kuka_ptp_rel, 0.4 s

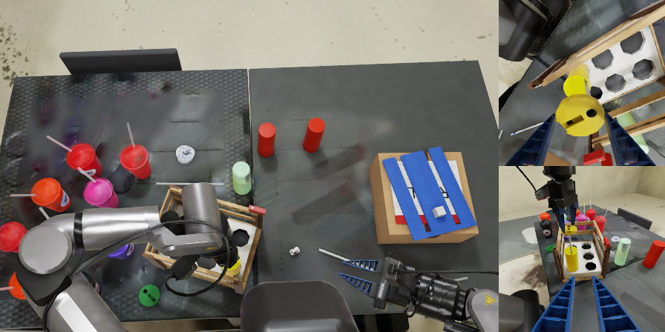R joints 52 -65 -35 -136 37 -52 1, 218 -188 316, 37 87 -34, 92 -40 0, 23. L joints -99 64 -79 -124 -79 -75 56, 286 96 254, -3 -5 -100, 75 66 -6, 60. Camera 67 30 1308, 38 -1 -92, -3 -100 -1

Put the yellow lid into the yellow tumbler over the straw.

R: GRIP(23.9)
L: PTP_REL {A1 -2.45, A2 -0.31, A3 -4.75, A4 -0.22, A5 -0.40, A6 3.58, A7 -0.11}
L: GRIP(19.2)
